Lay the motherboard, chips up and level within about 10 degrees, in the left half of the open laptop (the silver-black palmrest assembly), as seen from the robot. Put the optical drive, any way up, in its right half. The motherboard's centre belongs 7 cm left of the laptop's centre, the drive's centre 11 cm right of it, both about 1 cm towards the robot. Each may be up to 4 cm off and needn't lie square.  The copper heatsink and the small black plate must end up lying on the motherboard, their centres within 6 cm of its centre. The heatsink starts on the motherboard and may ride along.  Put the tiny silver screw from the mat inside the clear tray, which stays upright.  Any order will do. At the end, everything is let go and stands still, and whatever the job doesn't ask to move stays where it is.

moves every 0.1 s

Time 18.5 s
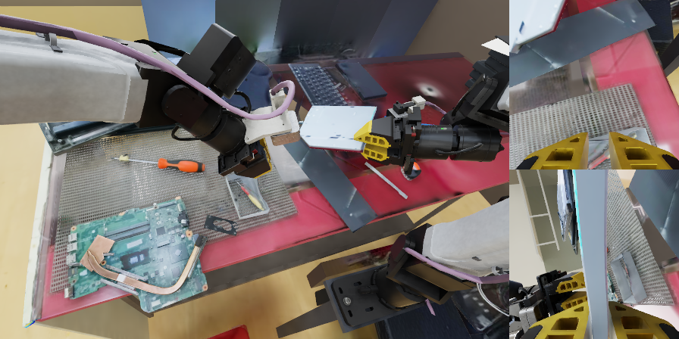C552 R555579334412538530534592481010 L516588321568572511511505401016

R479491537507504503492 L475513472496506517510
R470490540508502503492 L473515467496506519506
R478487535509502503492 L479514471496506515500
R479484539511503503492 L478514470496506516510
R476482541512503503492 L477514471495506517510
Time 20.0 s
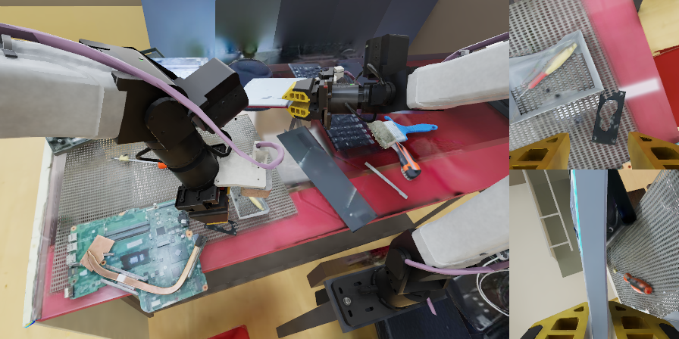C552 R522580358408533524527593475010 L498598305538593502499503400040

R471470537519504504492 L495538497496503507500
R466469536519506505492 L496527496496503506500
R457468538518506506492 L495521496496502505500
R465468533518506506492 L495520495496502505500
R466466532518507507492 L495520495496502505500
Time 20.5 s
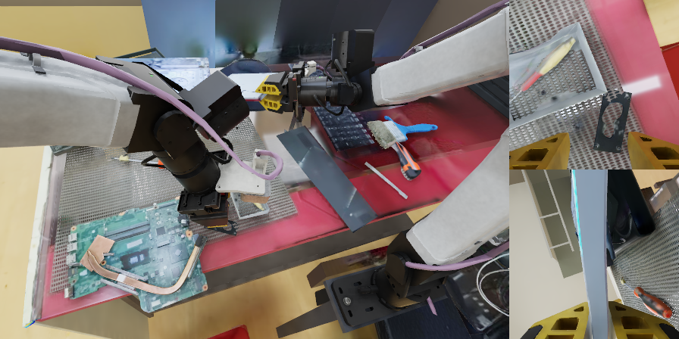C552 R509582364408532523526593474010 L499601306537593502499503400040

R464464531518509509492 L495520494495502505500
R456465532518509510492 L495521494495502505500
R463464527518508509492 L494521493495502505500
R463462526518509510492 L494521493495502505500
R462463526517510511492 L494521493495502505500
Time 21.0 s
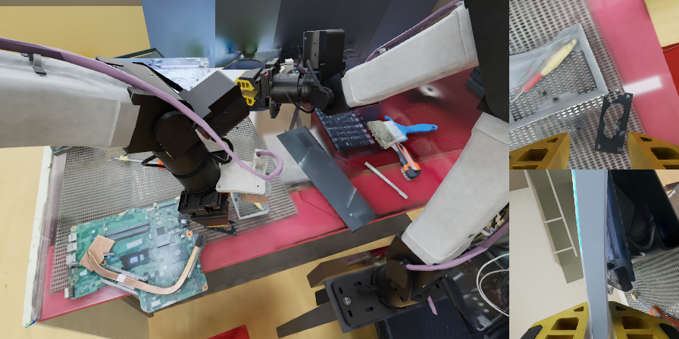C552 R496583367409531527524593473010 L499601306537593503498504400040

R455464528516510512492 L494520493495502505500
R462463523516508512492 L494520493495502505500
R463465522515509512492 L494520493495502505500
R462467522514510513492 L494520493495502505500
R459469523514511513492 L494519493495502505500
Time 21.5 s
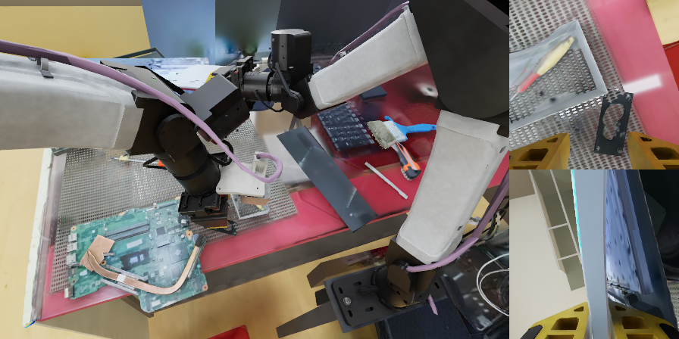C552 R482585371409528531520594474010 L498603306536593502497503400040

R465476518512508510492 L495515494495501505500
R475483514510507506492 L496508495497501503500
R485491514509506503492 L498502497
R488500512507505501492
R490497511503504494515
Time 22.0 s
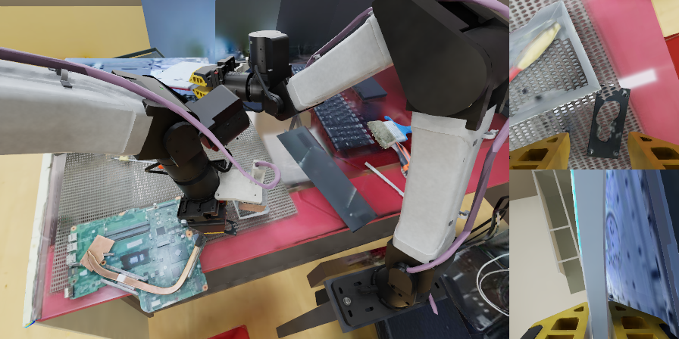C552 R474586373410528533520595476010 L497606305533594499497500400040

R491493509499503487516
R491494508496502481521
R493501505493502476510
R495502503492501475513
R496503503493501474509
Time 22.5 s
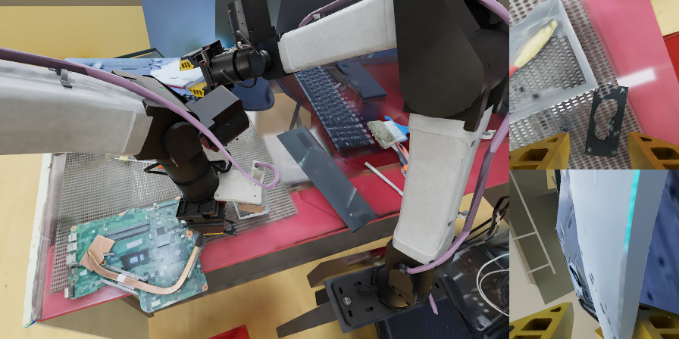C552 R471586375419552526543584467038 L497607304532595498496499400040

R496504504494500474510
R498507504494500474506
R504507501495500476505
R510505499497500478500 L502499501
R519500496499500483500 L502499501
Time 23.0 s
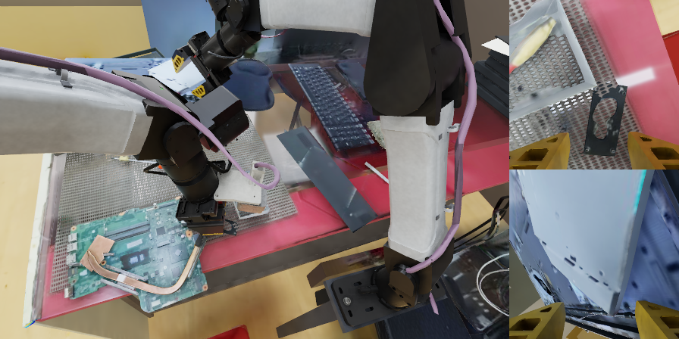C552 R472587373437577513567562459047 L497607304532595498496499400040

R524495495501500486500 L502499501
R529488492501500486500 L502499501
R530474493502500486500 L502499501
R531467496503501487500 L502499501
R531466493509494490490 L501498501
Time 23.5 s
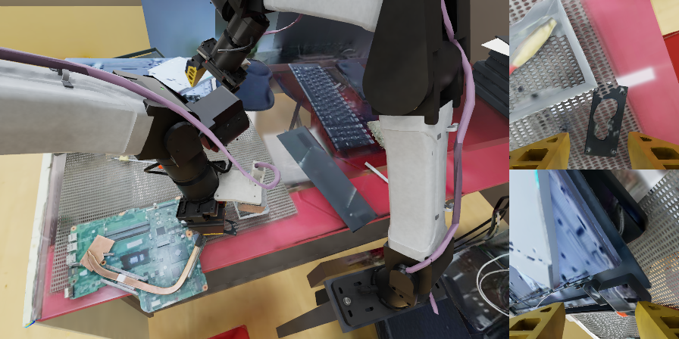C552 R482588365453588501578543455047 L497607304532595498496499400040

R533470488512488493490
R526476490513488496494
R525483489514485497492
R524490489515483497492
R521493491515484498500
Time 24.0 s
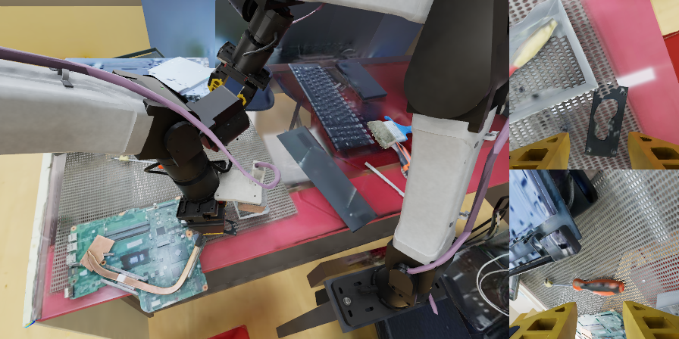C552 R494584355460592495588537470031 L497607304532595498496499400040

R522494491516483498500
R520495494517483499500
R520497495516484499500
R511494505516489501500
R507495508516491501494
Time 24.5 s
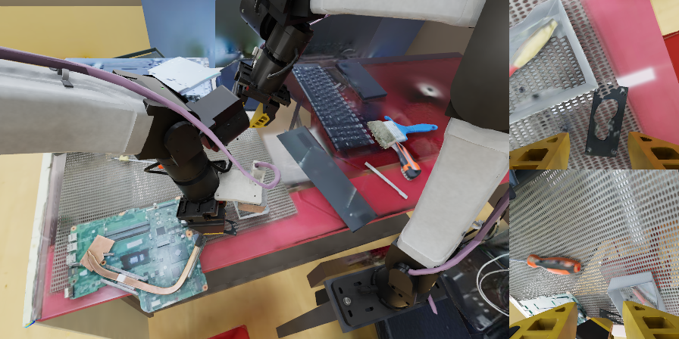C552 R505587345467594489594532492029 L497607304532595498496499400040

R506496508515492501494
R506497507515493501500
R505495510515494502500
R503494512515495502500
R501493514515496503500
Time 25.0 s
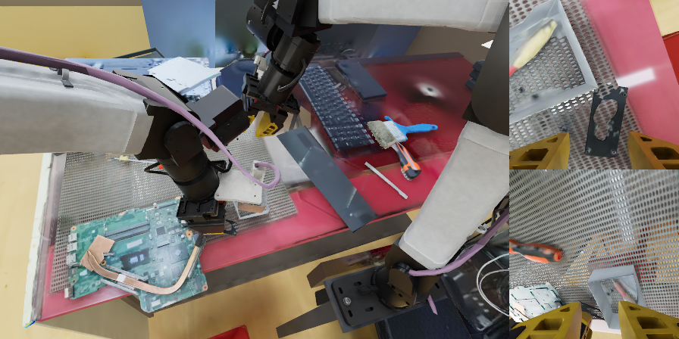C552 R509589341470594487595531501025 L497606304532595498496499400040

R501494515515496502500
R501494514515496502500
R501494515514497502500
R500494516514498503500
R498493517514499503500
